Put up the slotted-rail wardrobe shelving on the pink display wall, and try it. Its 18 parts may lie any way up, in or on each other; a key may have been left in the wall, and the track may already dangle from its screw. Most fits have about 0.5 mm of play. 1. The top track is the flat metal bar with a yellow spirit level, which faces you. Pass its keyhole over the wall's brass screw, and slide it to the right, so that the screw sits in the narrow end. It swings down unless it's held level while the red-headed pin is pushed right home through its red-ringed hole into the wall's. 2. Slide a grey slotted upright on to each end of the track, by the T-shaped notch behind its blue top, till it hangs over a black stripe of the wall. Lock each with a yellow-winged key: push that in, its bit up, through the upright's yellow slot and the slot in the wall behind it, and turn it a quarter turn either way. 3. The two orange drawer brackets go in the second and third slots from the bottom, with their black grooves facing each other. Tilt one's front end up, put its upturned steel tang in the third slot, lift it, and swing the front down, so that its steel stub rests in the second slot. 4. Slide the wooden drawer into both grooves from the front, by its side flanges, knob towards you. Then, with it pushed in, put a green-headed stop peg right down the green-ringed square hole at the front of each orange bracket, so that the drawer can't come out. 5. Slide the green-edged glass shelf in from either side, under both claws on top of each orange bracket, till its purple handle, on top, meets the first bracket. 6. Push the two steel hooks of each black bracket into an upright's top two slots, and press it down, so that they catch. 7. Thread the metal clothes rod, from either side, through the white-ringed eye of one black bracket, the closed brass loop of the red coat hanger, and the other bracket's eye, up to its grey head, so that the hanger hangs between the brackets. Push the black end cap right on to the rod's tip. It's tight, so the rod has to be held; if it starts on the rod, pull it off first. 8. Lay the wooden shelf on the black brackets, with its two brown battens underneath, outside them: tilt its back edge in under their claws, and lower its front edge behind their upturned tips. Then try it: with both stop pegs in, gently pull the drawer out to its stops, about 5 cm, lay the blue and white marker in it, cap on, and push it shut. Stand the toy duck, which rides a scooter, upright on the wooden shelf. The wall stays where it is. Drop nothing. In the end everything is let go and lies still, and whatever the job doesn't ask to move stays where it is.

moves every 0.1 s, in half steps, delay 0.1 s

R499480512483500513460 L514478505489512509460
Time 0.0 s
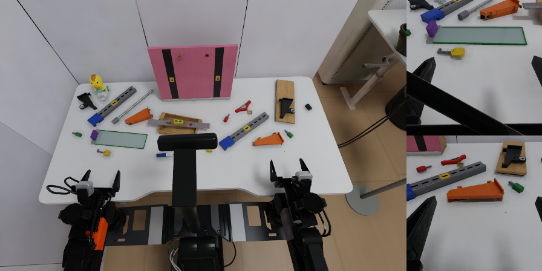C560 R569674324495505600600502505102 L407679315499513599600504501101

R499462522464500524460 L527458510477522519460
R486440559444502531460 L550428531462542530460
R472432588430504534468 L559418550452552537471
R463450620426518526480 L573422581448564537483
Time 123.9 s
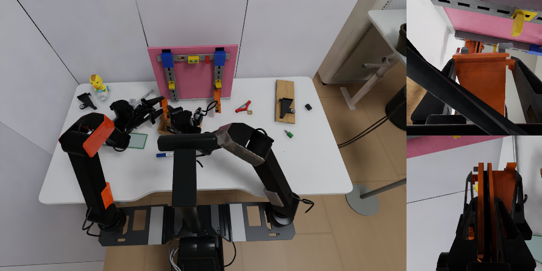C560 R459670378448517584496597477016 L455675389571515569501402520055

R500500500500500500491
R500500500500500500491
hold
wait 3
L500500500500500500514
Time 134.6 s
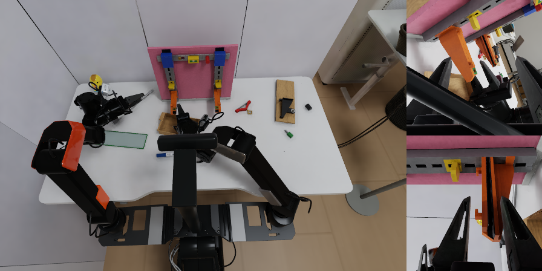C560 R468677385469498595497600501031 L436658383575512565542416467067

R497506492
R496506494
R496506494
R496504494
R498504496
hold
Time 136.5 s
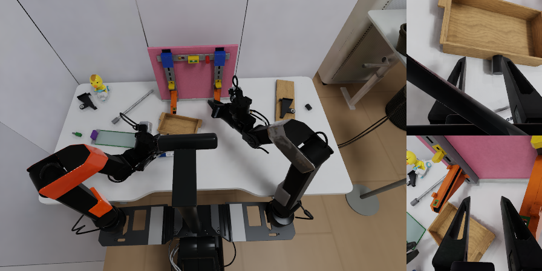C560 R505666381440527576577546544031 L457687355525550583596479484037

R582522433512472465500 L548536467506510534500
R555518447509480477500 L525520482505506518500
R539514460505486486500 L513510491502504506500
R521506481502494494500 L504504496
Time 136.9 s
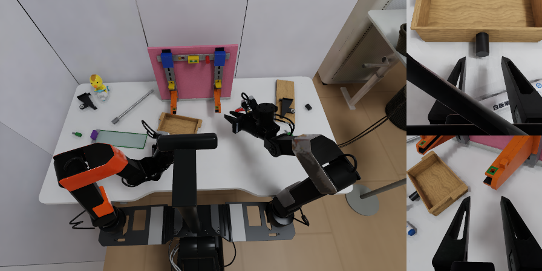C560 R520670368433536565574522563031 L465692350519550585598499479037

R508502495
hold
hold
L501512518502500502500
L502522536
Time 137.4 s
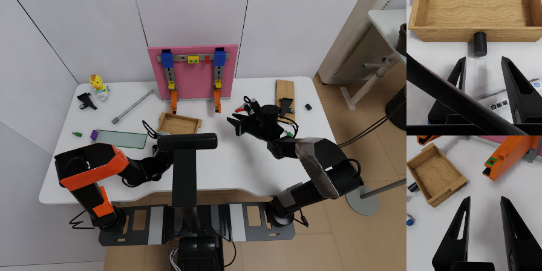C560 R521670368433536565574522564031 L465692351519549585598499478037

L499532542
L500534540
L500522526498500504493
L499512512500500502493
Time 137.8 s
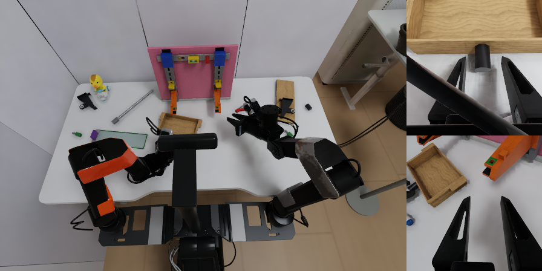C560 R521670368433536565574522564031 L466697357518550585598501478034

L500504506500500500488
L500502504500500500492
L498502502500500500478
L498502500500500500482
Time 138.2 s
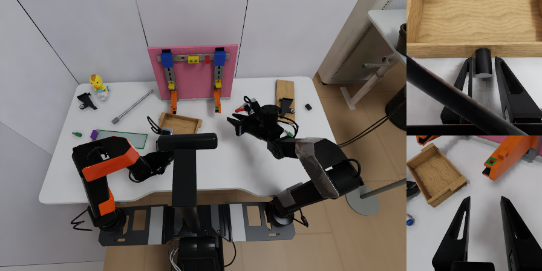C560 R521670368433536565574522564031 L466697358518549585598501478019

L500502500498500500491
L500500502498500500491
L500500500500500500491
hold
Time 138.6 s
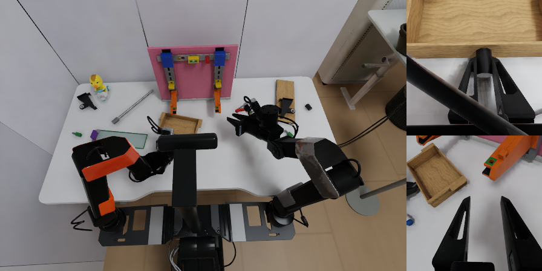C560 R521670368433536565574522564031 L466697358519549585598501478016

hold
hold
hold
L500480494498498500490
L501458486496496500490
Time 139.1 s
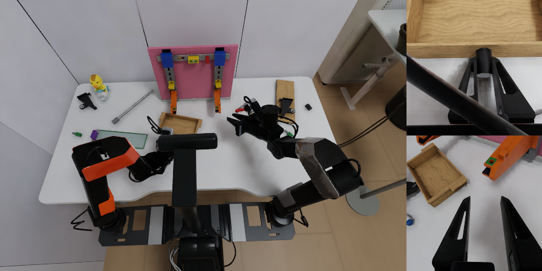C560 R521670368433536565574522564031 L466697358518549585598500479016

L493444453492488500490
L491436425490482495490
L505420420496484496490
L514408429504486496490
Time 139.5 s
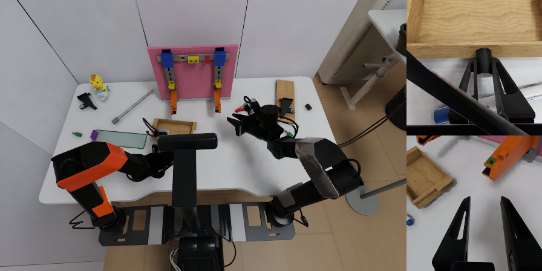C560 R521670368433536565574522564031 L462691349506557582600502491016

L574430467508488497490
L628460500510492497490
L643498513510494501490
L624524508508494506490
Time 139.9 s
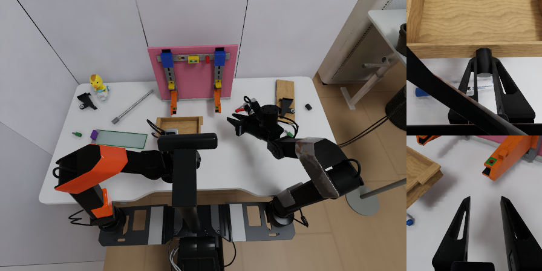C560 R521670368433536565574522564031 L476678344500552585600497502016

L579528515504496506490
L544520527
L514508527
L505500522
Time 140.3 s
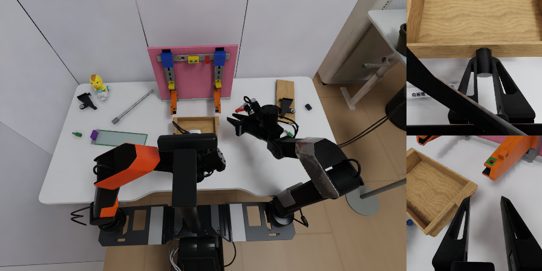C560 R521670368433536565574522564031 L489682347497551586600501503016

L501496514
L501496512
L500494508
L500494504
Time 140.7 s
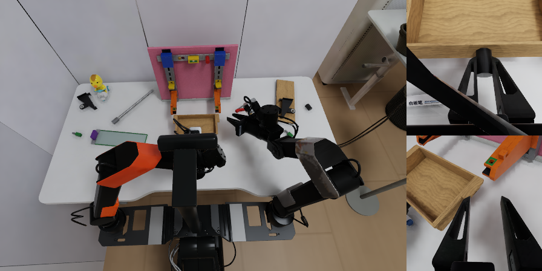C560 R521670368433536565574522564031 L489682349496550586600501504016

L500496502
L502496502
L502494502
L500496500
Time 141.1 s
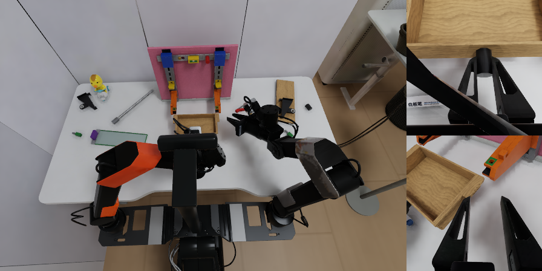C560 R521670368433536565574522564031 L489682350496550587600500504016

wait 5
L498500504
L496498508502500502490
L493498510
L494500508
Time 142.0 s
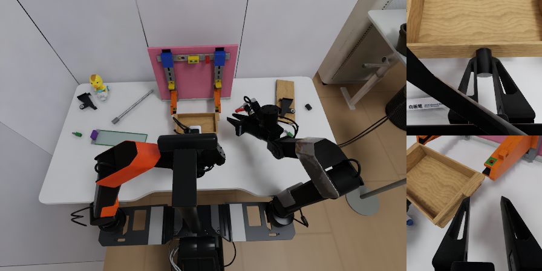C560 R521670368433536565574522564031 L489681351497550587600500504016

L496500508
L498500506
L498500506
L498500506
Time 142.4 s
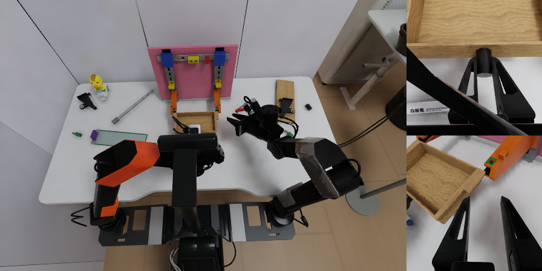C560 R521670368433536565574522564031 L488681352496549587600501504016

L500500506
L500500506
L500500506
L500502506
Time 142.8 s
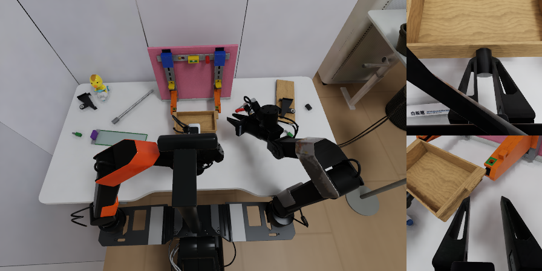C560 R521670368433536565574522564031 L488681353496549587600501504016

L500504504
L500506504
L500508502
L498508502
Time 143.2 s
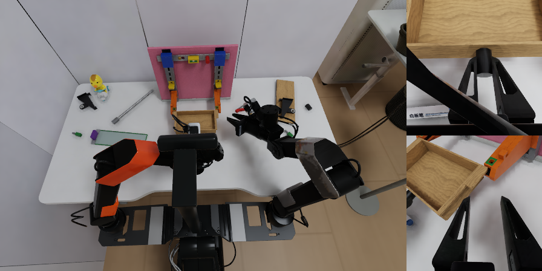C560 R521670368433536565574522564031 L488681353496549587600500504016

L498508502
L500508502
L500508502
L500506502
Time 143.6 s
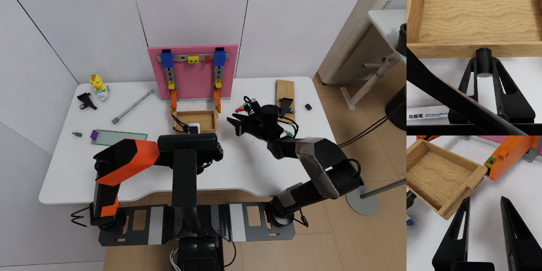C560 R521670368433536565574522564031 L488682353496549587600500504016

L500504504
L500504506
L500502508
L497502510
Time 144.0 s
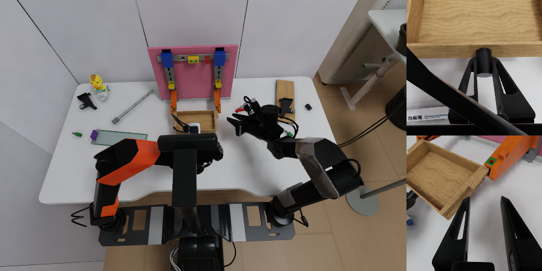C560 R521670368433536565574522564031 L488682354496549587600500504016

L499502510
L499502510
L499504512
L499502516
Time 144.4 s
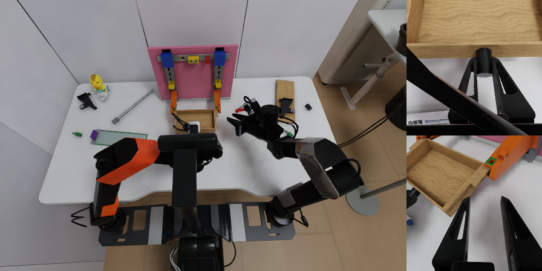C560 R521670368433536565574522564031 L488682356496549587600501504016

L499502518
L499500518
L499500518
L499500516
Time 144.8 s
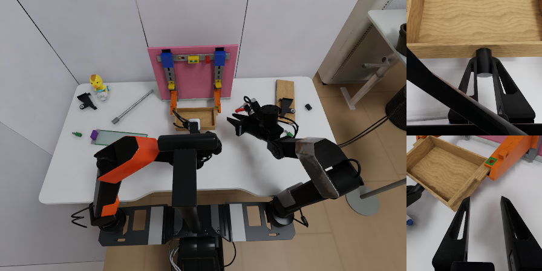C560 R521670368433536565574522564031 L488682358496549587600501504016

L499500510
L500502504
hold
hold
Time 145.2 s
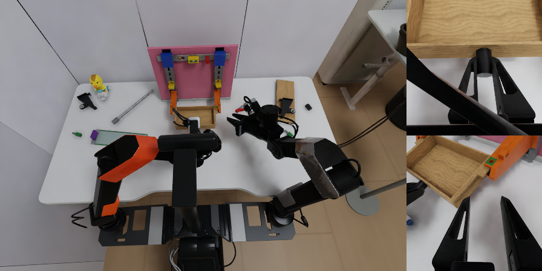C560 R521670368433536565574522564031 L488682360496549587600501504016

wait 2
L499500510502498502490
L501500518
L502502534
L499502546
L495500552
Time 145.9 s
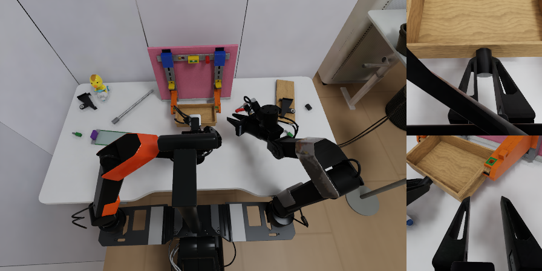C560 R521670368433536565574522564031 L488682364496549587600502504016

L493500554
L493500554
L493500556
L493502548
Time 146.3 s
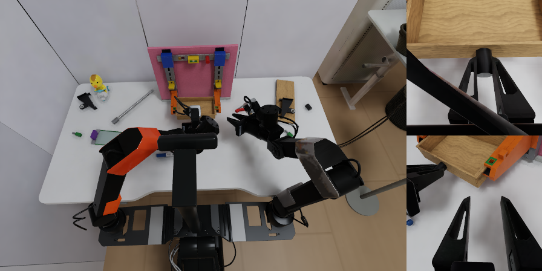C560 R521670368433536565574522564031 L488682373496549587600501504016

L494502540
L496502526
L497502518
L498502508
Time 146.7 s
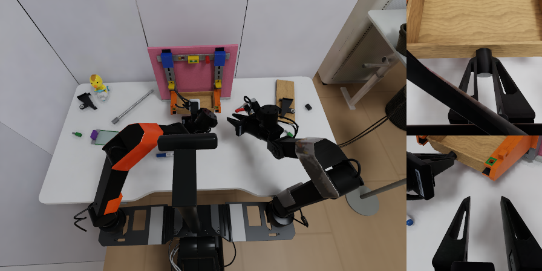C560 R521670368433536565574522564031 L487682380496549587600501504016

L498500504
hold
hold
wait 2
L500500500500500502516
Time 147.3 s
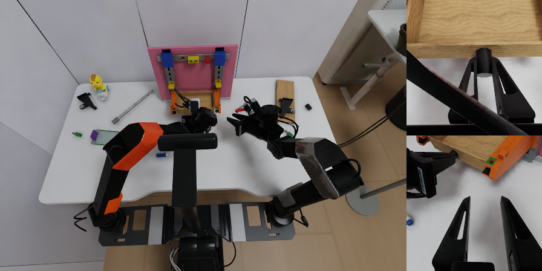C560 R521670368433536565574522564031 L487682381496549587600501504016

L502498500500500500516
L503490480500500500512
L505482458
L507476452
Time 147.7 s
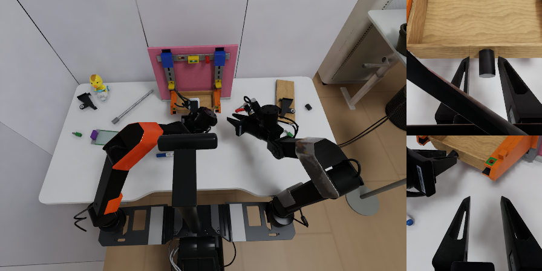C560 R521670368433536565574522564031 L487681380494548587600502506030

L511474455
L508484472
L507492486
L504498494
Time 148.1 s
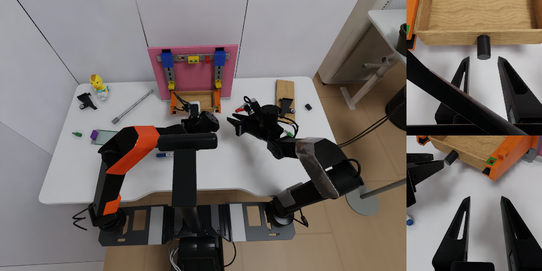C560 R521670368433536565574522564031 L488678374495548587600502505030

L502500494
L502502494
L502500496
L502500496
hold
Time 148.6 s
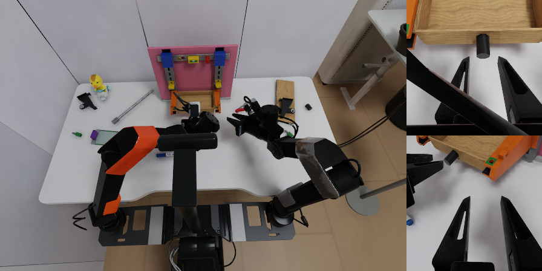C560 R521670368433536565574522564031 L488678373495548587600501505030

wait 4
R513506513484512507500 L470486506495502512500
R528512526469524512500 L439470514493504522500
R548518539453540519500 L395448516488506531500
R561522546442550526500 L363434514486506537500
R571522544440558528500 L343432508481508541500
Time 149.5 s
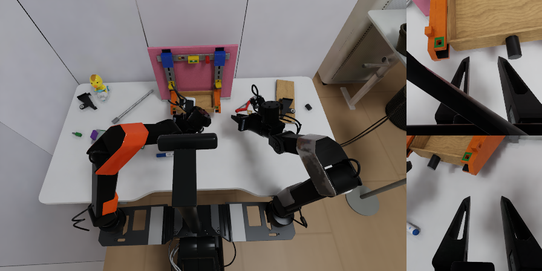C560 R527674372442547566580545539031 L475674374490553584598522498030

R576520539440560528500 L337434506477510543500
R578518529444564529500 L331452510471512548500
R583518523446566529500 L329466513467512552500
R583518513448568529500 L327480515459516554500
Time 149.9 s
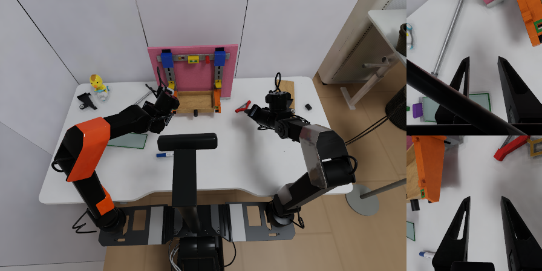C560 R542679378458564564572566481031 L446665375478563575582553479030

R586518509448570529500 L325492513453518551500
R584518499452570529500 L323500509449520545500
R587518493454572527500 L323506503447522543500
R585518483456574525500 L324508493446524535500
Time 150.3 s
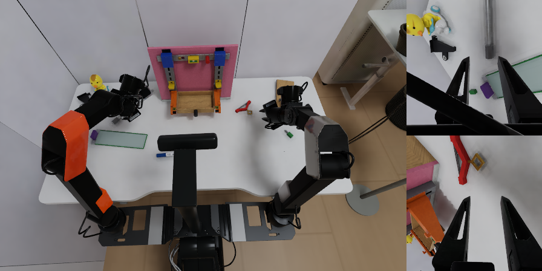C560 R558683378472579555534562429031 L416665376466575557550566443030

R583518479456576525500 L327514483442528528500
R580516471458576525500 L328516467443530521500
R580516467460578526500 L331518453443532515500
R574514463462578524500 L345540446444538505500
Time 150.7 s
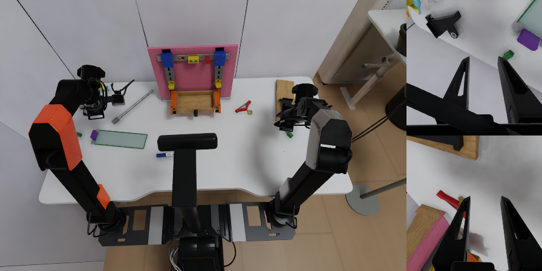C560 R574687372482589541479537410031 L386667372462586535515543411030

R571514458462578524500 L357564445444544497500
R559510460467568520500 L396594458450538493500
R550506463471558516500 L434610472459530489500
R536502474479542511500 L469596484471524488500
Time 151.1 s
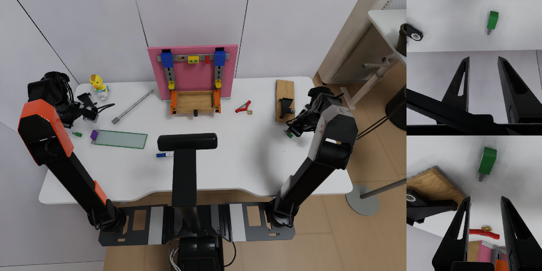C560 R586690364484595526432509427031 L364678363469594515484510402030

R527500482486530507500 L481576489481518489500
R514498493494514502500 L488540493490508493500
R506498498 L494516498
L498504502
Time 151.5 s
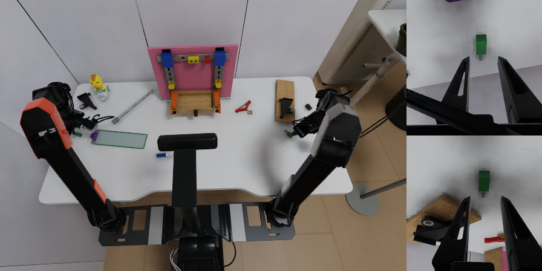C560 R590690361484597521420500440031 L361690361475597506473499404030

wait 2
R498520508 L494514504502500500500
R491542513 L490528505504498500500
R489554511 L490538503
R488552505 L490542499
